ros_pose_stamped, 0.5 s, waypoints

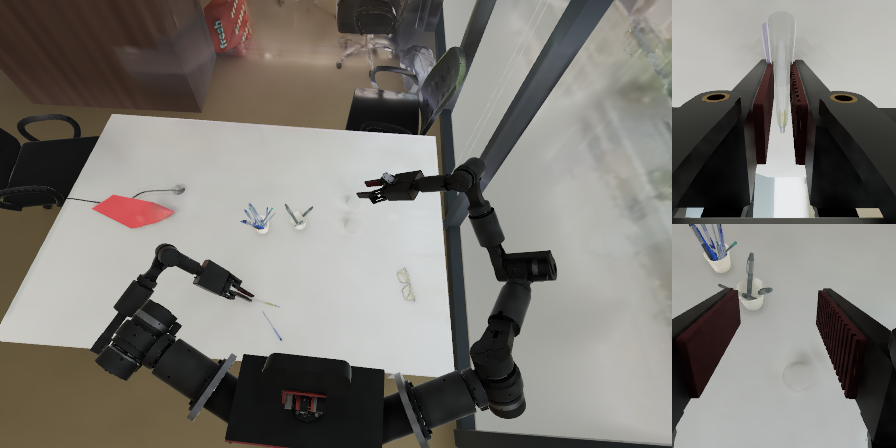R 609 -88 362, 31 68 -67, 91 -43 -1, 47. L 290 312 21, -13 -67 -73, 98 -17 -1, 10. Camera -91 -42 1367, 48 3 -88, 10 -99 2
right_pose: {position: {x: 0.6093, y: -0.0884, z: 0.3620}, orientation: {x: -0.772, y: -0.488, z: -0.341, w: 0.223}}
right_gripper: {position: 0.0472}
left_pose: {position: {x: 0.2901, y: 0.3117, z: 0.0215}, orientation: {x: 0.712, y: 0.599, z: -0.284, w: 0.232}}
left_gripper: {position: 0.0096}

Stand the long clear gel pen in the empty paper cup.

right_pose: {position: {x: 0.6113, y: -0.0895, z: 0.3637}, orientation: {x: -0.773, y: -0.487, z: -0.339, w: 0.222}}
right_gripper: {position: 0.0491}
left_pose: {position: {x: 0.3902, y: 0.3095, z: 0.2041}, orientation: {x: 0.873, y: 0.420, z: -0.134, w: 0.208}}
left_gripper: {position: 0.0043}
